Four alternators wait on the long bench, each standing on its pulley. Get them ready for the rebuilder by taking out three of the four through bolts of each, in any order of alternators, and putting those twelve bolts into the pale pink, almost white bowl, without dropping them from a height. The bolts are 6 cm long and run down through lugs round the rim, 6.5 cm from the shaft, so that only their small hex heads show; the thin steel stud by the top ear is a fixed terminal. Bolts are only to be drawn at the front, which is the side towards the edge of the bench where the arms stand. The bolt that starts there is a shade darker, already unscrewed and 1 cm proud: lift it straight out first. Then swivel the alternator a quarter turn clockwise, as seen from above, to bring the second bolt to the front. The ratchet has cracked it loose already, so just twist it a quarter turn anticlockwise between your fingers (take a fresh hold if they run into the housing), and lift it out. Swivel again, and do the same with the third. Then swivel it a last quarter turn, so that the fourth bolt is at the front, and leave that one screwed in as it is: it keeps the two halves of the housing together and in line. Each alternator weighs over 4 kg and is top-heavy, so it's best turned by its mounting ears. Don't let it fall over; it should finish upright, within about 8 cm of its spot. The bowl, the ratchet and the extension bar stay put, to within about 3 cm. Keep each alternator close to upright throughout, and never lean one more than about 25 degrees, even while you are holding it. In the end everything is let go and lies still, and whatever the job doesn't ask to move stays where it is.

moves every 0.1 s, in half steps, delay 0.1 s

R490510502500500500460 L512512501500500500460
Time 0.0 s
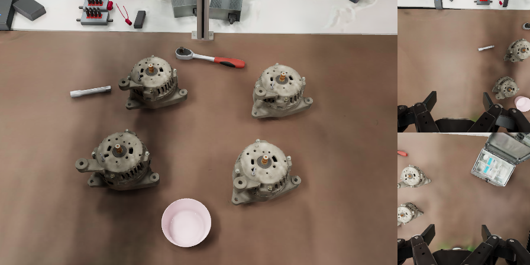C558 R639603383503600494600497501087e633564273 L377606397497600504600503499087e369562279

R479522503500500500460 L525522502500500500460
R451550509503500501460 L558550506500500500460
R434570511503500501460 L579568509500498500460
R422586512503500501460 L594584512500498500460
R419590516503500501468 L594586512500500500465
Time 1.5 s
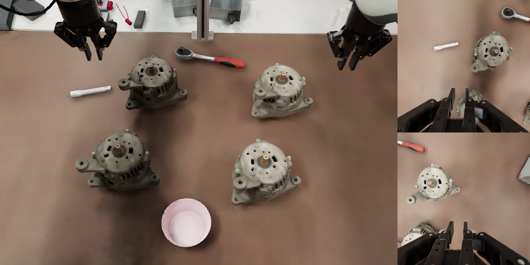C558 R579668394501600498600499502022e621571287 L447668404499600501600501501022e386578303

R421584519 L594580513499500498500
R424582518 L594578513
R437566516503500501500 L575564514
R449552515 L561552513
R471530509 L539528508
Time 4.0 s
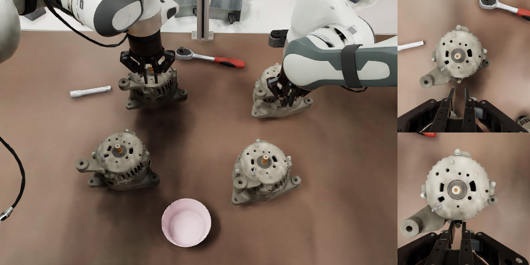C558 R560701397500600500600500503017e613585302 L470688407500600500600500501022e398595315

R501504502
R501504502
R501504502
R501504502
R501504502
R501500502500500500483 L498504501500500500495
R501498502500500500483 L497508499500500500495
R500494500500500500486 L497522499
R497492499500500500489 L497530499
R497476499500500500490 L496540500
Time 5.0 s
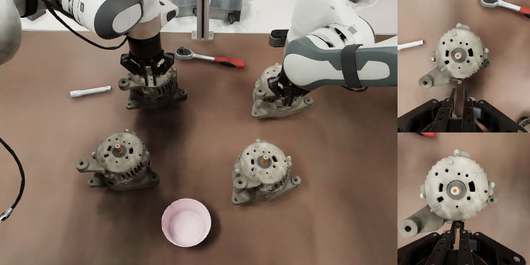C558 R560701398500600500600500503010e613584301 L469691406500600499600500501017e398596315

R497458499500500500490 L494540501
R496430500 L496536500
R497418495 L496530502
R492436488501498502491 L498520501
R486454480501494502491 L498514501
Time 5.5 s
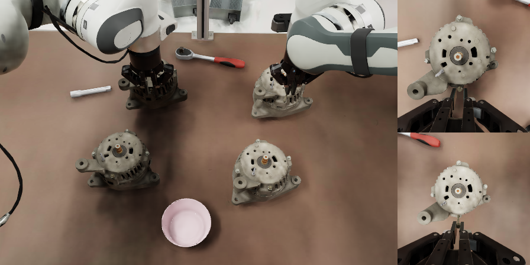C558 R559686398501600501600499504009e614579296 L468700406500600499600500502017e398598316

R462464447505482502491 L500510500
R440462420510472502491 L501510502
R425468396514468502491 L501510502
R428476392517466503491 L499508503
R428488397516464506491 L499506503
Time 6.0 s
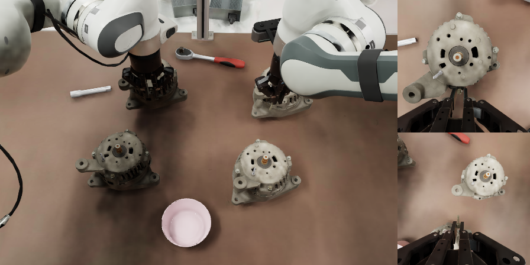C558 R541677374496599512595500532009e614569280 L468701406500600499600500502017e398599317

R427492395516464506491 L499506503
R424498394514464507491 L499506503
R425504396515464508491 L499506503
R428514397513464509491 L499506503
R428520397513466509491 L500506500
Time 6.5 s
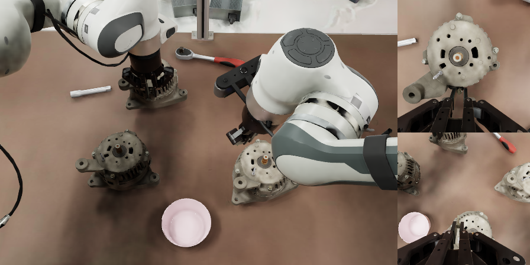C558 R520678346483596521578500562009e613564268 L468701406500600500600500501017e398599317

R427532400511466510491 L500506500
R428542403511466510491 L500506500
R435564413510470511491 L500506500
R437578421508472512491 L500506500
R451598441506478508491 L500506500
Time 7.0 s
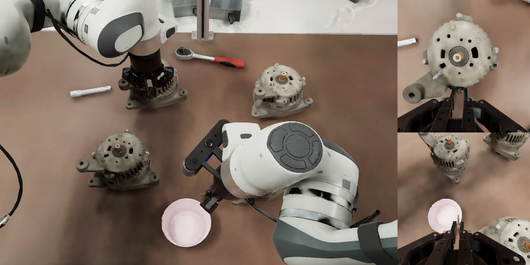C558 R503692323469592522558500581009e607567268 L468701406500600500600500501017e398599317

R460606457505484506491 L500506500
R475596479504490505491 L500506500
R482580491502496504491 L500506500
R494548505 L500506500
R495530503 L500506500
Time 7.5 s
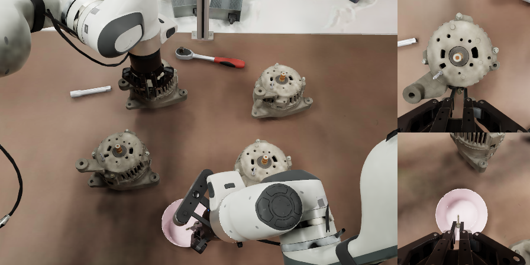C558 R498716316464591521551500586009e592576276 L468701406500600500600500501017e398599317

R497508504 L500506500
L500506500
R499496503 L500506500
L500506500
L500506500
L500506500
L500506500
L500506500
L500506500
L500506500
L500506500
R500500500500500500540 L500504500500500500483
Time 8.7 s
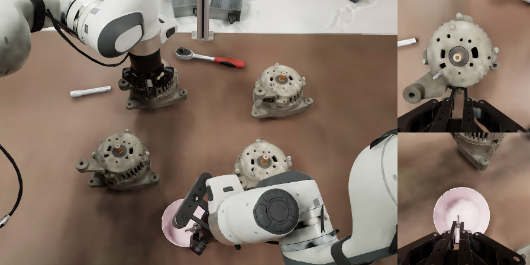C558 R497716316464591521551500586009e590577276 L468701406500600500600500501016e398599317

R500500500500500500540 L500500500500500500483
R500482500500500500540 L500496500500500500486
R501462502500500500540 L500492500500500500492
R508418512500496500540 L500476500500500500492
R513392518499492498540 L499460498500500500492
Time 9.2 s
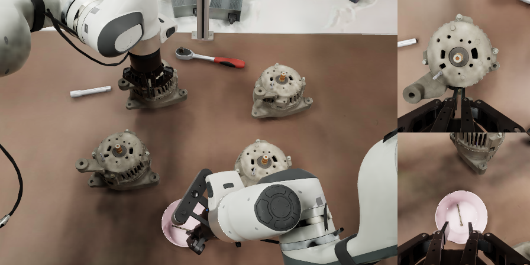C558 R497708317463590522551500586048e596574276 L468700407500600500600500502009e398598316

R526396541498486496539 L500436496
R523442531498488496530 L500454496
R524448542495486498520 L498450496
R515462528497488499510 L500474496
R531452563496480497500 L502464486502500499492
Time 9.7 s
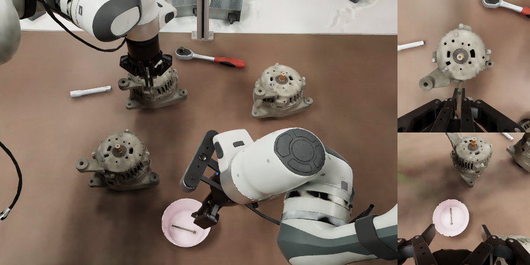C558 R504688329463591517541499591088e612567275 L468688407500600500600500502009e397594314

R521478541496482497500 L501482484
R535466574495478498500 L505474478
R545472592498468496500 L514474440506498499492
R560474620496464495500 L526470400513496500492
R559496622496462495500 L531480367519494502492
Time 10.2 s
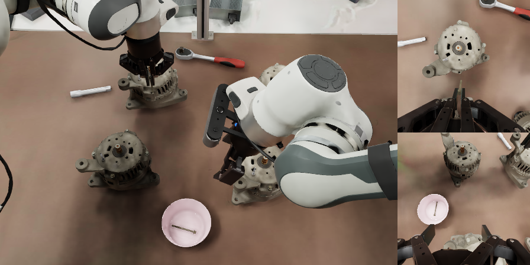C558 R518681354465593506514499599088e623571285 L473681391499600507600500504009e395583304

R550504618496460495500 L531490367518494500492
R553512619497462495500 L529504372518494500492
R554518621497462495500 L527506373520494500492
R556528620499464494500 L528512370521494501492
R552532617499464494500 L529518372519494502492
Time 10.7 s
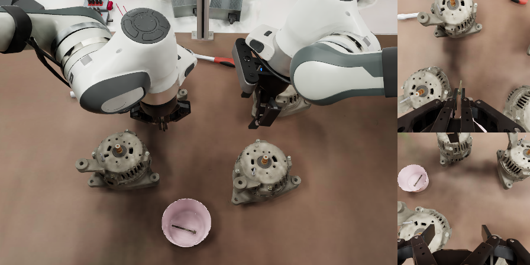C558 R533685382470595495482499598088e630583303 L481682360498598522600500509009e394569285

R538530597500470496500 L528530376519494502492
R531528580500476496500 L530536380518494500492
R518522549501484497500 L526550386518494500492
R506518528499490498500 L524560392517496503492
R500510509 L522582410514496502492
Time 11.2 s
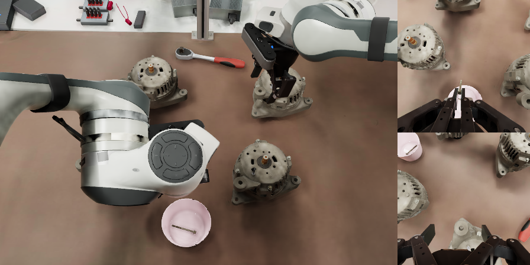C558 R541692400475596490463500593088e629597314 L489693328495593536599500514009e399568276

R497504504 L520596424512496501492
L511592457507498501492
L510578478504500500492
L506548499
L503532501
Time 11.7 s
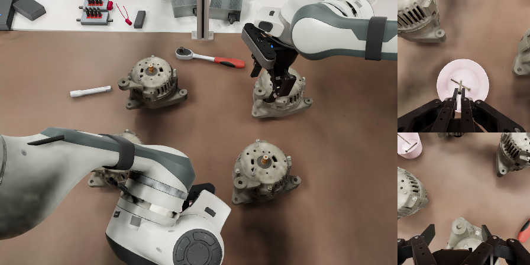C558 R541692401475596490463500593088e629598315 L492716317493591541599501516009e409574279

L502510499
hold
hold
hold
hold
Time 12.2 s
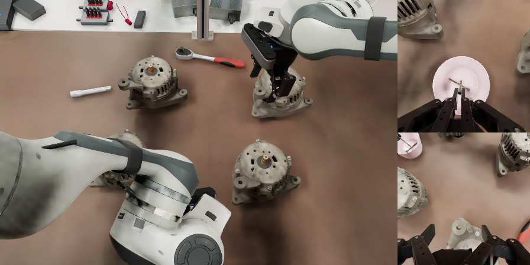C558 R541692401475596490463500593088e629599315 L493717316493591541599501516009e411576280

R497504499500500500460 L498498501502500499540
R496510500500502500460 L498498501502500499540
R496508502501502502460 L497488499500500500540
R497502504501500502460 L499478498500500500540
R500498500500500500460 L489464518498492501540
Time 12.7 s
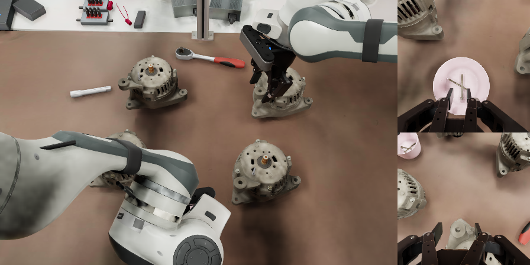C558 R540694401474596490463500593054e628599315 L493715317494590542599500516038e410575280

R501498497500500500460 L479460536498484501540
R499500498500502500460 L467454566496474500540
R500500500500502500466 L460454580497466499533
R492500511500518500467 L455452592496464500524
R485500520500532500467 L455456594496464500515
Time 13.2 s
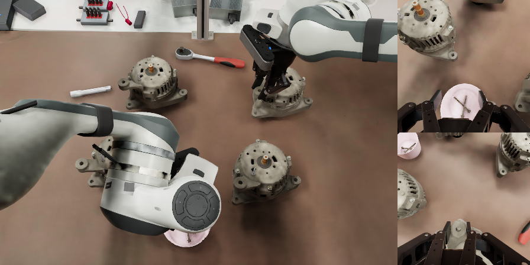C558 R540693402473596491468500595033e627599315 L484703335484591538591499541082e404572281

R481500535502548499467 L455460594496462500506
R479498545500558500490 L456462595497462499500
R483500550502562499490 L458466595496462500500
R487500552502562499490 L457468597496460500500
R494500554502562499490 L459472596497460499500
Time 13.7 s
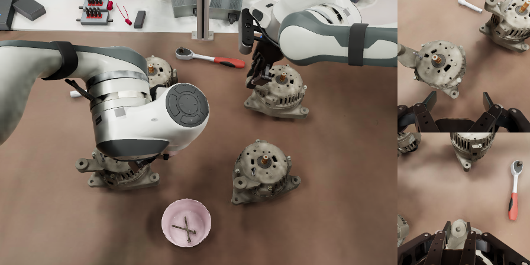C558 R535693413472596505520500598033e621601315 L471693361472592527569499572089e400573287

R500500553500562500490 L459472596497460499500
R507500554500562500490 L459476596496460497500
R514500553499562498490 L459476601496460497500
R519500551501562497490 L457484602496460497500
R525500548502562499490 L458488599496460497500
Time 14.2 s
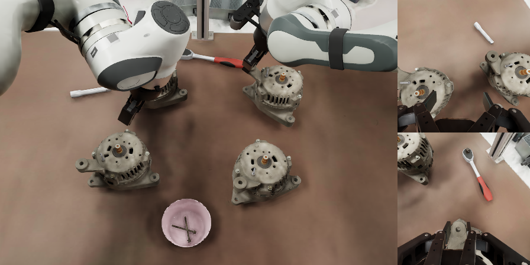C558 R537693426480596519571501571033e613604315 L458686388467593514537499593089e401581299

R531500543502562499490 L462500597496462497500
R535500541500562500490 L463506592497462499500
R537500536499558498490 L477522568497472499500
R536500530499554498490 L487532548497482499500
R526500519502536499490 L496532520499492498500
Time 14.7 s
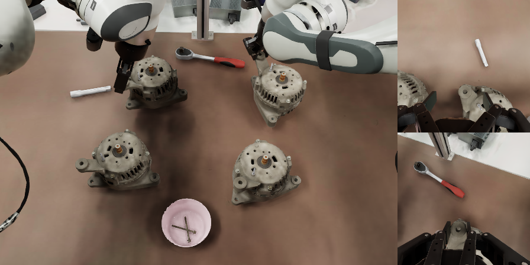C558 R546694436493596526597500523033e608607315 L449690409465594503508499600089e404595311

R516500510502520499490 L499522507
R509500505500510500490 L502508499
R505500502
hold
hold
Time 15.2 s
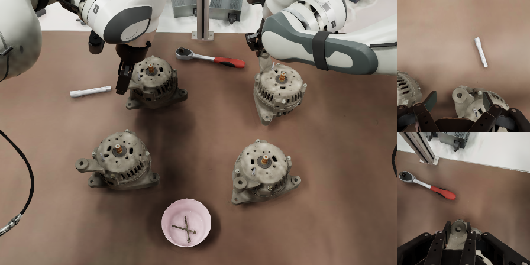C558 R548694437496596527599500515033e606608315 L449693410466594503507500600089e405598313

hold
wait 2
R501498502500500500515 L499504498500500500460
R500496500500500500515 L499508498500498500460
R500492500500500500515 L499506498500498500460
R500490500500500500510 L500502500500500500460
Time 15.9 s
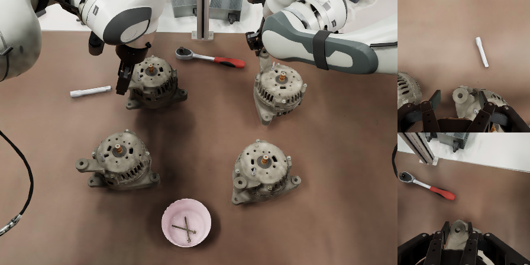C558 R548692437496596527599500514048e606607315 L449694410466594503507500600062e405598313

R498484496 L501500502500500500460
R499476494 L501500502500500500460
R501474479496506500500 L501500502500502500460
R504476470494512501500 L498500501500502500462
R508484455491518500500 L492502511500516500465
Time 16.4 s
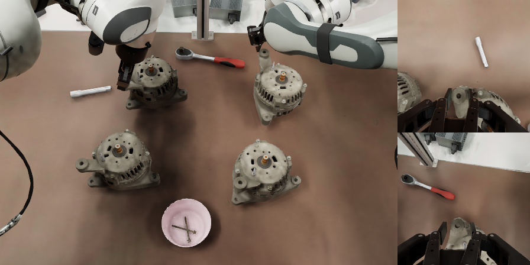C558 R549687435497597525600500509048e607603313 L449693410466594503507499600035e404598313

R510488445490522498500 L485502520498530501465
R513496434488524499500 L480502533498548501465
R513500432487526501500 L479504541500558500490
R516506431487528501500 L485504544500562500490
R514506432487528501500 L490504544500562500490
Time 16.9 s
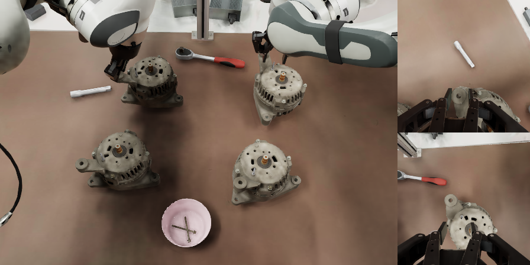C558 R553686417503599513598500482048e609592306 L444693421471594519555500584035e399595314

R511510433488526503500 L498502547500562500490
R512512437488524503500 L502504547499562498490
R512514446491520504500 L509504547498562501490
R508512452493518503500 L513504547498562501490
R506512460495516503500 L521504545498560501490
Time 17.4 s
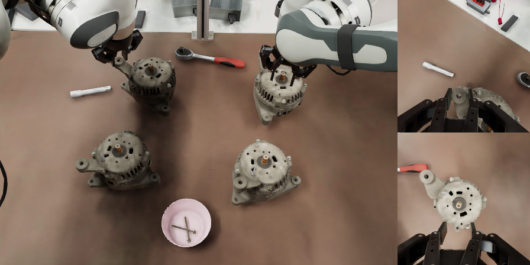C558 R556688404502600504593500463048e611585302 L445693433485594531589500545035e394596317

R505512464495514503500 L524504546498560501490
R503514474495510503500 L531504543500562500490
R503512479497506504500 L536504539500562500490
R501510488 L537504531498558501490
R498506492500502500500 L537504527498554501490
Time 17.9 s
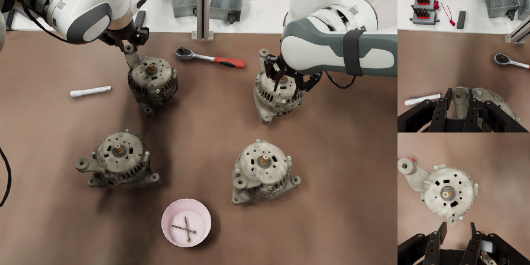C558 R557691398500600500589500455048e612583299 L453693444504594535599500489035e390602322

R498504496 L527504516498536501490
R496502497 L515506508498518501490
L507504501498508501490
L502504499
L501504497
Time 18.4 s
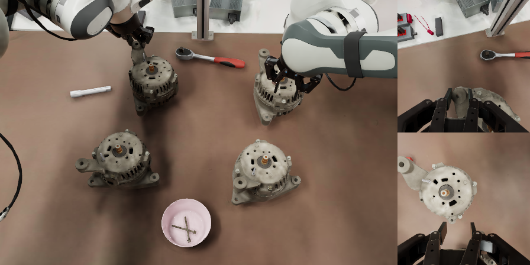C558 R557691397500600500589500455048e612582299 L457693446510594533596500472035e389608325

L501504497
L501504497
L501504497
L501504497
L501504497
L501504497
L501504497
R500504500500500500464 L500502500498500501514
R500508500500500500464 L500500500500500500514
R502518499501498502467 L499486498500500500514
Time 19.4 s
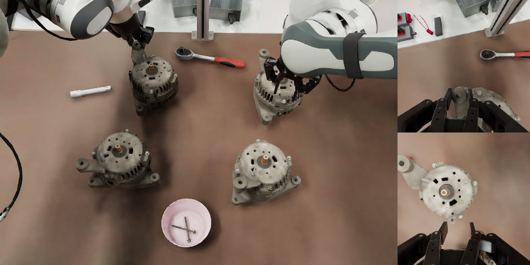C558 R557692397501600500589499455035e612583299 L457694446510594532596500471041e389607325

R503526501501498502477 L500468500502500499508
R503528501500498500487 L503458474495502503500
R500524500 L510462445486506504500
R500518500 L520482411479510507500
R500516500 L521498393476512509500
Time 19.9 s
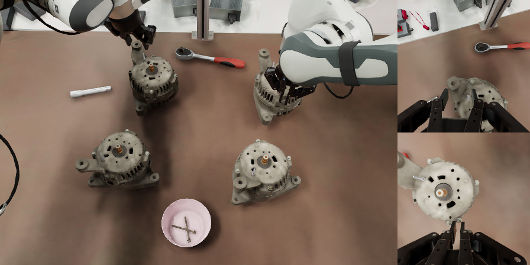C558 R557699397500600500590500456012e612584301 L460687435508597523594500466049e389602322

R501514502 L521514389474512510500
R501510502 L521516398476512511500
L516514420482508508500
L514512436485506507500
L505506463491504504500
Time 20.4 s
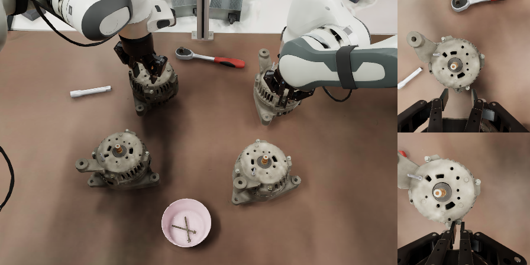C558 R557701397500600500590500456012e611585302 L466692409501600502590500456049e391597319

L501502478495502503500
L500498496
hold
L498496505
L498496505
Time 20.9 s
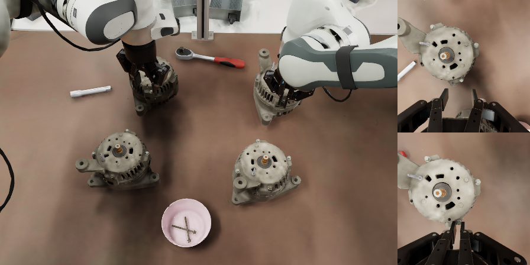C558 R557701397500600500590500456012e611585302 L466693406500600499589500455049e391596318

L498496505
L499496503
hold
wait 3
R500498500500500500488 L501504502500498500464
R500498500500500500488 L501508502500498500464
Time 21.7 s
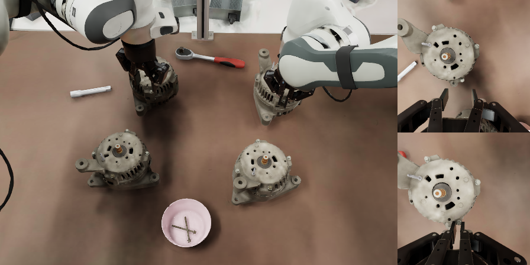C558 R557701397501600500590500456009e611585302 L466693406500600499590500456041e391597318

R500500500500500500490 L504518503500496500468
R500500500500500500491 L506526504500494500477
R500498500500490500491 L506530504500496500487
R500498500500480500491 L504526505
R504500500500450500491 L503520505
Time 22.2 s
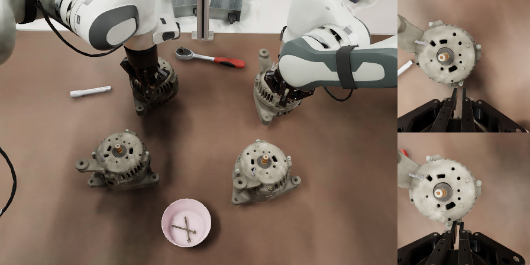C558 R558701397501600500593500462008e612585302 L467698406500600499591500458013e392598319

R506500499498424501491 L500518504
R507498501499418503491 L502514504
R507498501500418500491 L501510502
R504500500500444500491 L501504502
R503498501500472500491
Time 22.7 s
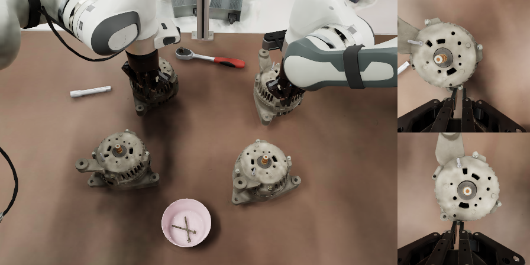C558 R559701397500600500595500531008e615585303 L467701406500600499591500458013e393600320

R503498501500488500491
hold
hold
hold
hold
R503498501500500500514 L501500502502500499487
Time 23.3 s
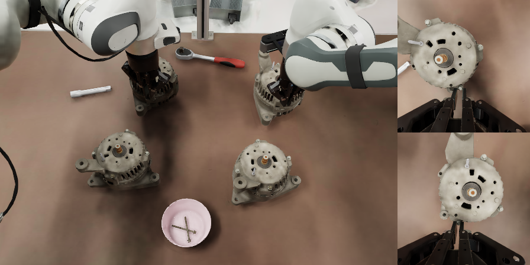C558 R559701397500600500594500534008e616586303 L467701407500600499591500458013e393600320

L501500502502500499487
R500498500500504500500 L500502500500500500490
R497502499500508500495 L500500500500500500493
R494504496498524501490 L500500500500490500493
R494502496498540501493 L500500500500482500493
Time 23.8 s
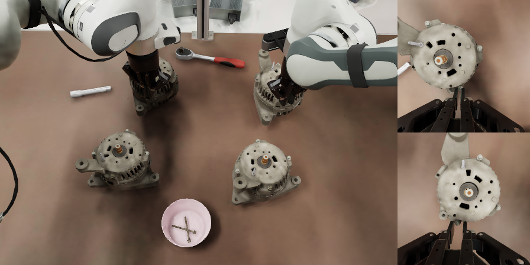C558 R560700398500600500597500525012e615585303 L467701407500600500592500461008e393600320

R493502499500550500500 L502500499500452500493
R493502499500554500500 L504500498500424500493
R492502497500550500500 L506500499501418502493
R495500498500544500500 L506500499501418502493
R495500498500528500500 L502500499500446500493
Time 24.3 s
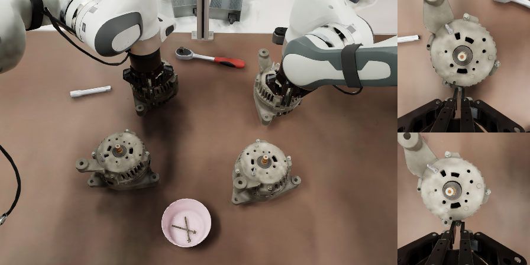C558 R559700398500600500598500478012e613585302 L469701407500600500597500525008e395599318

R495500498500514500500 L500500500500472500493
R496502500 L499500498499488498493
R497500499
R496502497
R496502497
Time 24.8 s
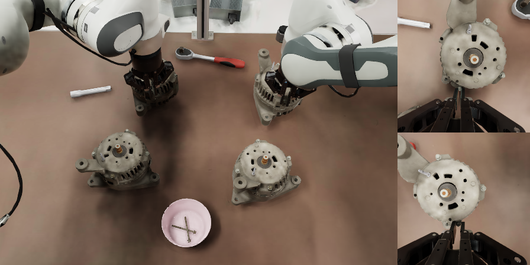C558 R558700398501600500596499472012e612585302 L469701407500600500593500536008e397599318

R496502497
R496502497
R496502497
hold
hold
hold
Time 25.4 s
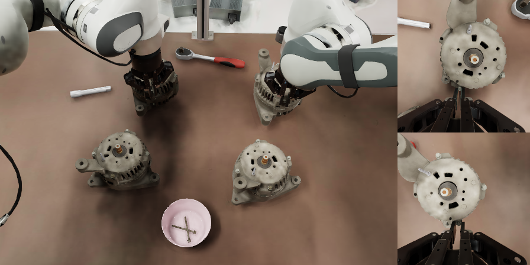C558 R558700398501600500596500472012e612585302 L469701407500600500593500536008e397599318

R498500501500498500487 L499500498498500501514
R498500501500498500487 L499500498500500500505
R501500502500498500489 L500500500500502500505
R501500502498498501491 L502498504502504499500
R501500502498494501491 L500500504501516502500
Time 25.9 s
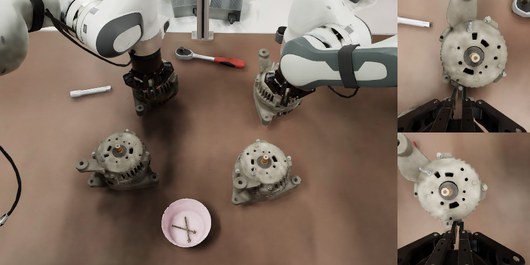C558 R558700398500600500596500474008e612585302 L469701406500600500594500535013e396599318

R501500502500488500491 L498500505501526502500
R503500501500466500491 L498498505500536500500
R503500501501446502491 L498500505499544498500
R505498502501440502491 L496500506500546500500
R505498502500438500491 L496500506502546499500
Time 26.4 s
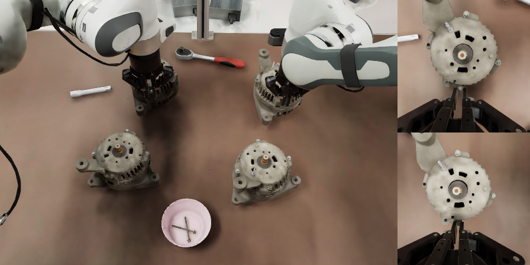C558 R559700398500600500599500510008e614586303 L468701406500600499600500499013e395599318

R504494503500440500491 L499500507502538499500
R504492505500442500491 L499500507502530499500
R504492503500462500491 L501500506502518499500
R502494504500482500491 L503500505500508500500
R500496500500492500491 L501500506
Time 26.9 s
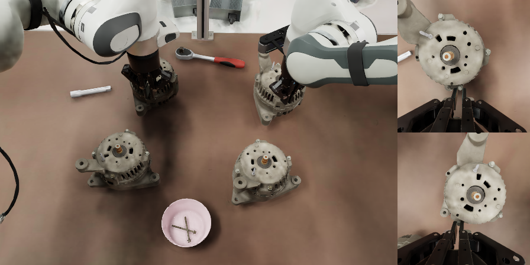C558 R559699398500600500587500550008e616586303 L467701406500600499597500475013e394599319

L501500506
L501500506
L501500506
L502500504
hold
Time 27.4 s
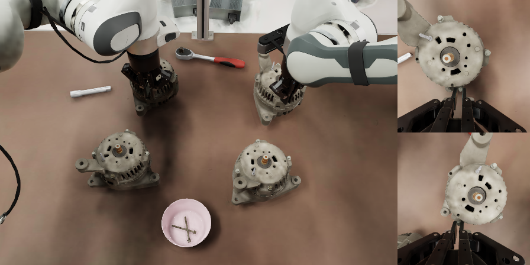C558 R559699398500600500586500551008e617585303 L467701407500600499597500475013e394600319

hold
hold
hold
R500484500 L501498502502500499487
R500468500 L501498502502500499487
R500440500 L500498500500500500490
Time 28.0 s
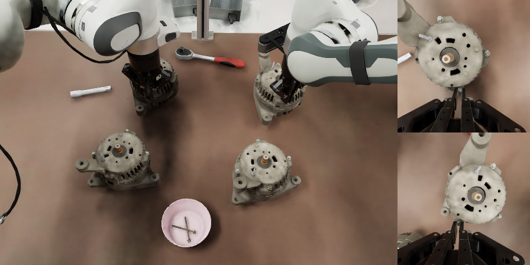C558 R560696398500600501586500551008e617584302 L468701407500600500597500475008e394600319

R500428500 L500498500500500500492
R494424492 L500498500500500500492
R488428484 L500498500500498500492
R461444450504500505492 L500498500500492500492
R440458422510500507492 L500498500500488500492
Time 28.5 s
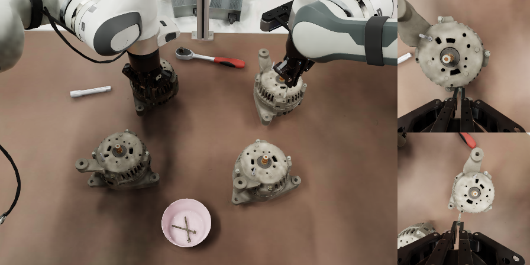C558 R556677395499600501586500551008e617577294 L468701407500600500597500478008e394600319

R425482396515500508491 L500498500500482500492
R423496397515502508491 L503498501500476500492
R427510400513502509491 L503498501500472500492
R425514400513502509492 L503498501500470500492
R423518401513502509491 L503498501502468499492
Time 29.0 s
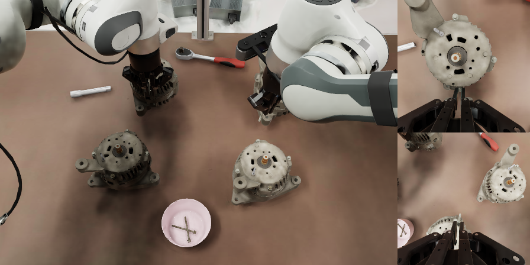C558 R533676365491598515587500550008e615567276 L468701407500600499600500504008e395600319

R426522402512500507491 L503498501503468501492
R427530406514500507491 L503498501503468501492
R428532408515502508491 L503496501500468500492
R428540408515502508492 L501494502499468498492
R429546409512502507492 L501492502500468500492
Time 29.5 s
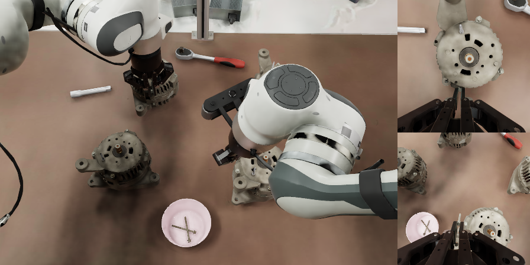C558 R515684341485596526587500550008e611565269 L469701407500600499595500531008e397599318

R430556416512502507492 L503492501503472501492
R432564421512502507492 L503492501503474501492
R439576431511502506492 L501494502500480500492
R445582439511502506492 L499496503499486498492
R459578464507502506492 L501496502500492500492
